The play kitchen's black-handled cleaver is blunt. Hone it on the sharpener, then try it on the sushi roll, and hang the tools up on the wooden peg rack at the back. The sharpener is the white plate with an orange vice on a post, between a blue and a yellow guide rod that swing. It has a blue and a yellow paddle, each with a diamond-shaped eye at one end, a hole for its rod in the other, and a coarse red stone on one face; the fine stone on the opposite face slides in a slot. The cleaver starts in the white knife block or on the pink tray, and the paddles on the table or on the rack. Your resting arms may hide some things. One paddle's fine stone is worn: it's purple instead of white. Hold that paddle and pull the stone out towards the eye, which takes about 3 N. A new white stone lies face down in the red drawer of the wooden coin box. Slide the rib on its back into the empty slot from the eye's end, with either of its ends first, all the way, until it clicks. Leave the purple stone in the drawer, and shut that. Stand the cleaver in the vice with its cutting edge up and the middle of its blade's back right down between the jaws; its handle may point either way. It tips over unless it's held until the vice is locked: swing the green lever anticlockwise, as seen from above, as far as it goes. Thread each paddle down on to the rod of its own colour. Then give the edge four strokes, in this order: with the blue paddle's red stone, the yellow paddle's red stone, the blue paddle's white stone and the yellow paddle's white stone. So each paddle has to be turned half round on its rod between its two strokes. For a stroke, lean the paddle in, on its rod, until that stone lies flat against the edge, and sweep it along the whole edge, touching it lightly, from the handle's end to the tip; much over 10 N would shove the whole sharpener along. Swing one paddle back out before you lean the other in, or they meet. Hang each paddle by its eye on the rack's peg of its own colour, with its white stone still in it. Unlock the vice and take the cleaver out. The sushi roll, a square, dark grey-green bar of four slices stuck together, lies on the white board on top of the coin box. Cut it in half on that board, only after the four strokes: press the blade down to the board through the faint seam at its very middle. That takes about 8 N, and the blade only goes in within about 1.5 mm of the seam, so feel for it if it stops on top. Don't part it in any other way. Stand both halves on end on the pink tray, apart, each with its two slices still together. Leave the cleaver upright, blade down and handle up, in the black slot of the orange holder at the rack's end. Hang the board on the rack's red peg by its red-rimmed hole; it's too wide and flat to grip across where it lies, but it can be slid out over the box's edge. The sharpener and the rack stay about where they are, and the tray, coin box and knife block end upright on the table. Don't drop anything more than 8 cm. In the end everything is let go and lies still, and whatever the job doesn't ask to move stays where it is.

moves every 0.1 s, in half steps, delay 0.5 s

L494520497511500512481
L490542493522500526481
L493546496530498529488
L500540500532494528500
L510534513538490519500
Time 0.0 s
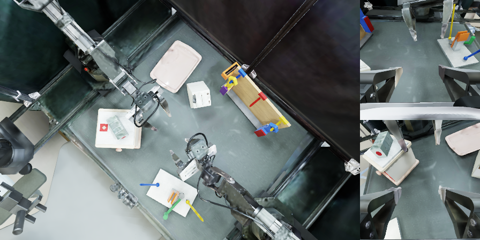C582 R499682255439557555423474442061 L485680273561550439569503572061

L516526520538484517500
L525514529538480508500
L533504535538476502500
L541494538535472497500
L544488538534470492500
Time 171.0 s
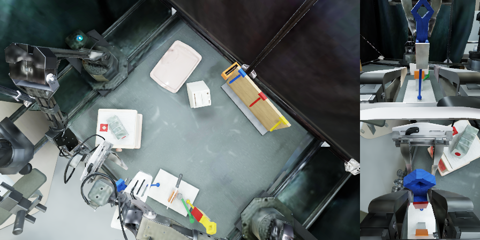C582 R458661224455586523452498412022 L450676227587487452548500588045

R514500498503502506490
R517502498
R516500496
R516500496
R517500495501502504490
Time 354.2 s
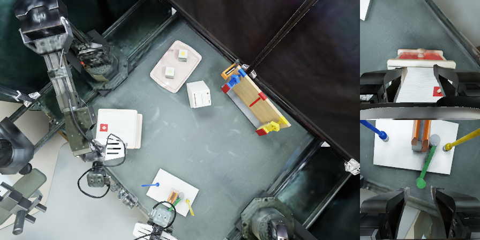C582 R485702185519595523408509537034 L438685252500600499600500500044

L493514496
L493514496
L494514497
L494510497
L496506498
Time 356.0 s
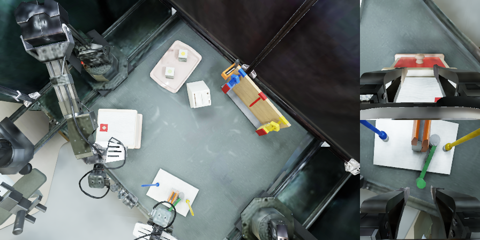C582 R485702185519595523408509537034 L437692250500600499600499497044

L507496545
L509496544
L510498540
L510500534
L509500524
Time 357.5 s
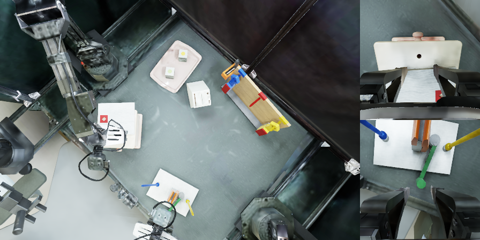C582 R485702185519595523408509537034 L437691264501600498600499495044

L508502512
L508504509
L508504509
L508504509
L507504510
L500476506503498500495
L490448501503500500495
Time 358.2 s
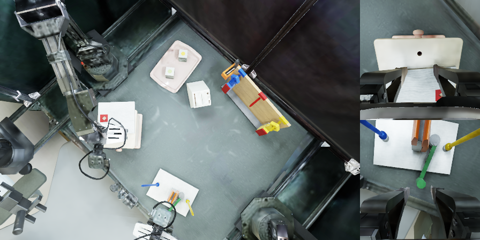C582 R485702185519595523408509537034 L437691264501600497600499495044

L463444505502506496490
L439452506497510491492
L422462511497516489500
L440474510497512491500
L444480520496512490500
L441482528496512487500
L428480535496516487500
L444484525496512490500
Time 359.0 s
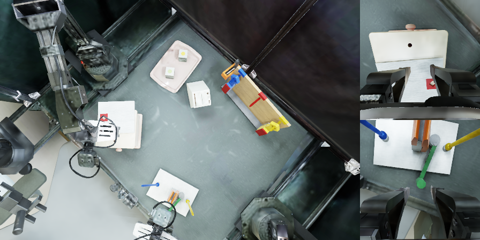C582 R485702185519595523408509537034 L431685267503600501600497492033

L450484531495512489500
L449484540493514487500
L436482549490518487500
L452486537493514490500
L459488541489514488500
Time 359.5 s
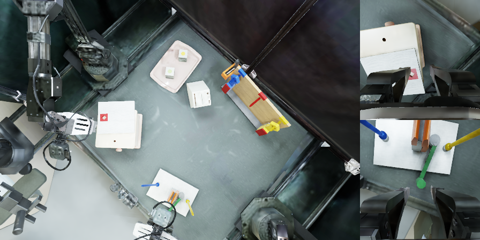C582 R485702185519595523408509537034 L417681273511599499598489481032

L463488551486514485500
L452488562483520485500
L466492543489516488500
L483508543488512478500
L494526552485506467500
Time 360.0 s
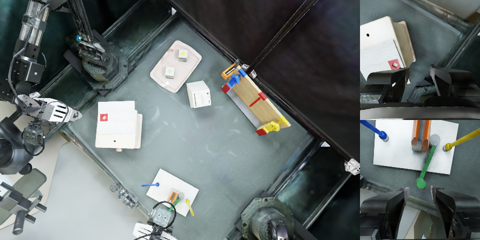C582 R485702185519595523408509537034 L406678282519598492594480472032

L499536548486506459500
L512540536487504454500
L526538516487496452500
L532536508487494452500
L535530502484494451500
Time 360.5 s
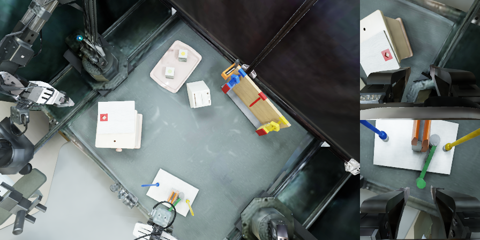C582 R485702185519595523408509537034 L399678293529594481588466467032

L537526501484496451500
L535522497484496451500
L537520495484496451500
L538514494483498453500
L536512494483502453500
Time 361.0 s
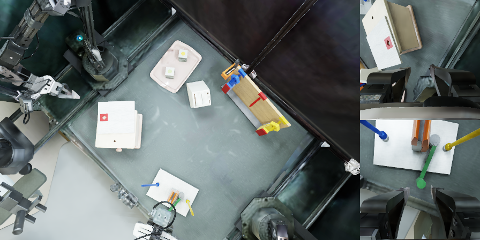C582 R485702185519595523408509537034 L402687300557578474573438472032

L536506494481504451500
L531502492481506454500
L523498495487506469500
L519496493488508473500
L519494493485510473500
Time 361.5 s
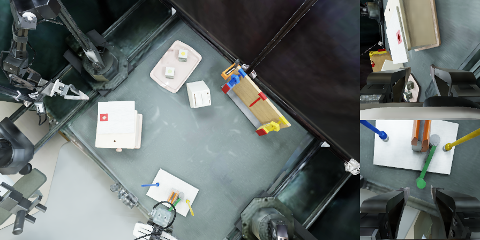C582 R485702185519595523408509537034 L410694300582549469546413483032

L519494493485510470500
L519492493484512468500
L519490493482514467500
L516490493485514470500
L510490496491510481500
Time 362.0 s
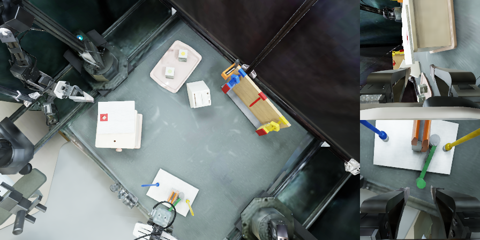C582 R485702185519595523408509537034 L415695298589527462525404490032

L506492497493506490500
L506492500496502496500
L504494502
L504494502
L504494502
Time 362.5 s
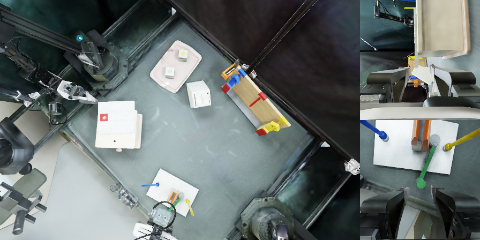C582 R485702185519595523408509537034 L418695297589505454505400498032

L501494501
L501496501
hold
hold
hold
hold
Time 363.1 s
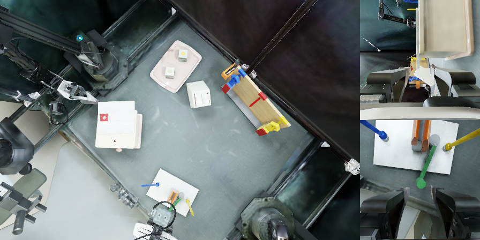C582 R485702185519595523408509537034 L419694297588502453503400500032

L509500492500496497500
L516500485500492497500
L519500482500488500500
L516500488500488500500
L512500489500494500500
L512502489
L513504490
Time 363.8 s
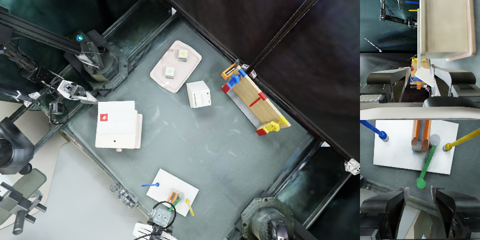C582 R485702185519595523408509537034 L420694296588501453501400500032

L516502491
L517502492
L513502496
L509502497
L504502499
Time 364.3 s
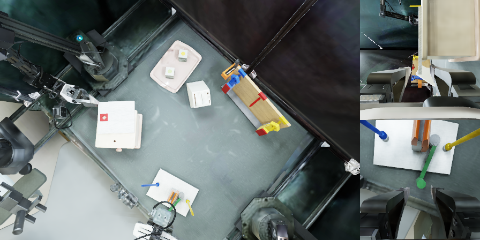C582 R485702185519595523408509537034 L423694293590500456500400501032

L504502499
L504502499
L504502499
hold
hold
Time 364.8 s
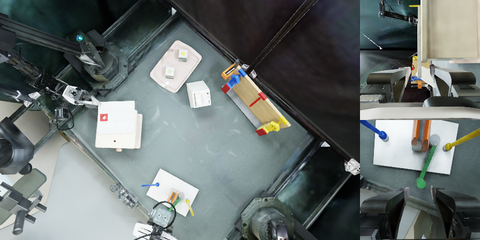C582 R485702185519595523408509537034 L425694292590500456500400501032

hold
hold
L499500501500498500468
L499500501500498500468
L500500500500500500481
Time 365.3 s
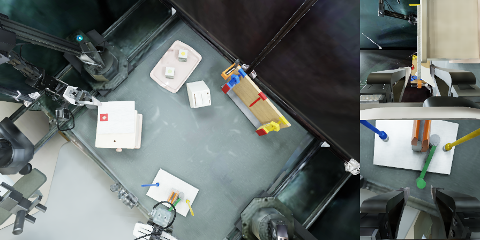C582 R485702185519595523408509537034 L425694292590500457501400501032

L500502500501500501495
L500502500501500501495
L500500500501500501495
hold
hold
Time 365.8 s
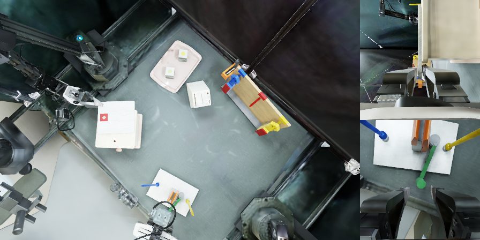C582 R485702185519595523408509537034 L425694292590500457500400501006

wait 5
L500478500
L500456500
L514424500496498504495
L532404502493496507495
L554390501490492512495
L566384500488490517495
L581386501487488521495
L588390502485488525495
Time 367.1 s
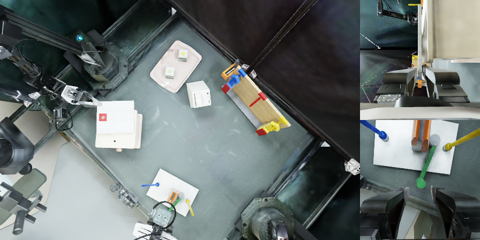C582 R485702185519595523408509537034 L425690292590503457503400499006

L585414499484488524495
L576434496484490524495
L572446492485490522495
L548460490487494515495
L551466490487492515495
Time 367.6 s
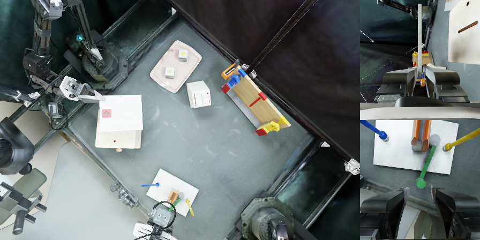C582 R485702185519595523408509537034 L438667292591514462517402503006

L558470486487492518495
L570470489488490520495
L577472491487488521495
L577476488487490524495
L568478488487492521495
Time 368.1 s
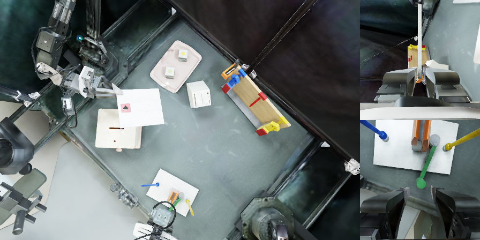C582 R485702185519595523408509537034 L454657293590528467534407512006

L573480486488492522495
L577480482487492524495
L581482487487490524495
L585482488485488525495
L585480485487490527495
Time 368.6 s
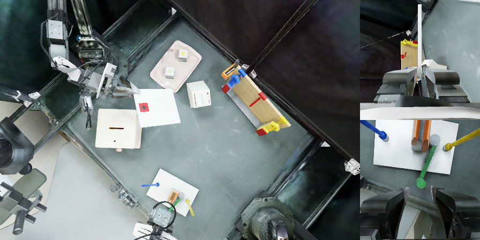C582 R485702185519595523408509537034 L469654293587541471548415521006

L588480485487488527495
L588480485484488526495
L591480485484488526495
L591480485484488526495
L591482488485490525495
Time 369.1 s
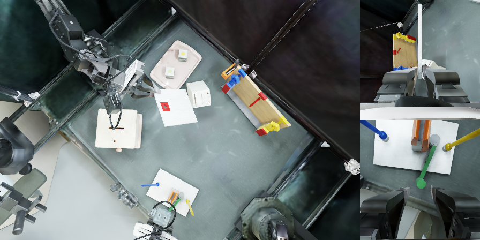C582 R485702185519595523408509537034 L485653292579555474561427530006

L591486488487490527495
L589488490485488525495
L589496490487488527495
L589502490487490527495
L591506491487490527495
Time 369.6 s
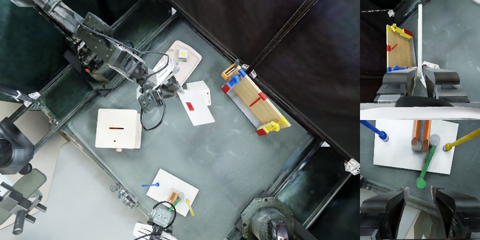C582 R485702185519595523408509537034 L504651291567570475573445541006

L586518492488490522495
L579530494488492520495
L575536492490492518495
L555522494491494511495
L547526494493496510495
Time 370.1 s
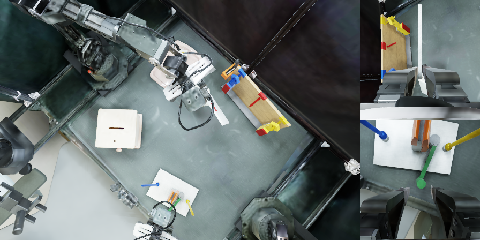C582 R485702185519595523408509537034 L520653290553581475578464550006

L548536493493496510495
L555550494491496511495
L543532495493496507495
L542524501493496504495
L542518501494498503495
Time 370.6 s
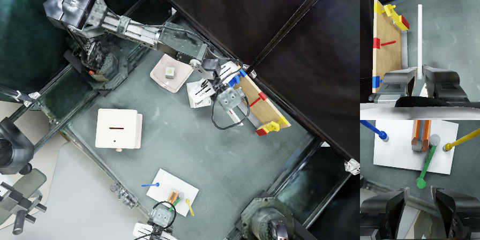C582 R485702185519595523408509537034 L535662290541587473579481558006

L542520504494498503495
L540512504
L531502501497500500495
L527492502
L525486506
